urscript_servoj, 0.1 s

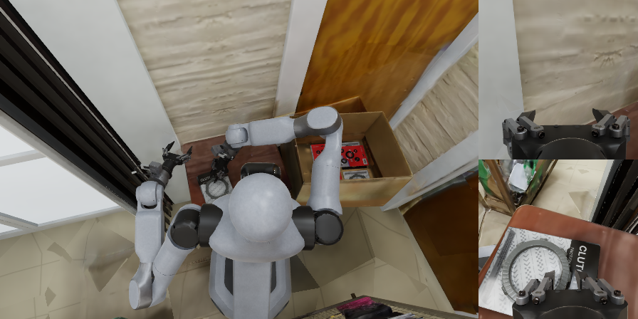R joints -139 -83 94 94 62 -21 -45, 296 191 27, -30 42 -85, 82 58 0, 33. L joints 100 -62 -72 -135 -42 35 21, 415 324 155, 92 -27 -29, -27 -96 3, 90. Camera -176 34 1165, 45 2 -89, 2 -100 -2
servoj([-2.4233, -1.4561, 1.6436, 1.6421, 1.0877, -0.3594, -0.7835]) # right
rq_move(162) # right
servoj([1.7446, -1.0754, -1.2601, -2.3600, -0.7254, 0.6130, 0.3704]) # left
rq_move(0) # left

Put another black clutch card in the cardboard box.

servoj([-2.4339, -1.4607, 1.6482, 1.6365, 1.0841, -0.3626, -0.7805]) # right
rq_move(158) # right
